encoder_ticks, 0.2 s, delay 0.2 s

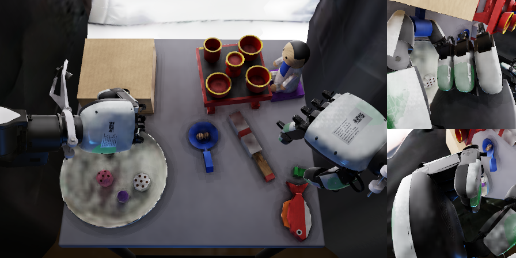R joints -58 -31 42 -5 54 -59, 364 -173 129, -20 69 -69, -76 -55 -33, 50, tips 36 108 76, 38 33 83, 11 74 12, 24 73 -4, 37 72 -19. L joints 39 -61 74 78 -41 57, 480 148 39, 18 0 -98, -1 -100 0, 21, tips 50 -97 59, 49 -50 63, 29 -76 1, 46 -71 -7, 57 -73 -27. Camera 149 0 702, 41 0 -91, 0 -100 0
1387,1691,2525,1995,2661,1376,50,36,108,76,38,33,83,11,74,12,24,73,-4,37,72,-19,2488,1355,2886,2930,1579,2694,21,50,-97,59,49,-50,63,29,-76,1,46,-71,-7,57,-73,-27

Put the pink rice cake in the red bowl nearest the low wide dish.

1387,1691,2525,1995,2661,1376,55,36,108,76,38,33,83,11,74,12,24,73,-4,37,72,-19,2486,1351,2887,2938,1583,2687,42,50,-103,60,49,-45,64,29,-76,1,46,-71,-7,57,-73,-27
